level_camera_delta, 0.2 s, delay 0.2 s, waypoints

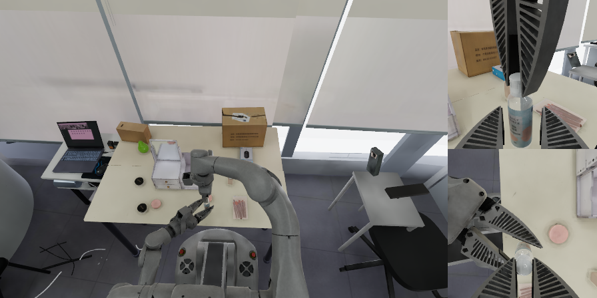R -90 1071 568, 0 100 0, 7 0 100, 22. L -87 1131 569, 64 30 71, 74 0 -67, 54. Camera 1264, 0 77 64, 100 0 0

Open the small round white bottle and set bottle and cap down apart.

R500500500501501500492 L497501502500499500484
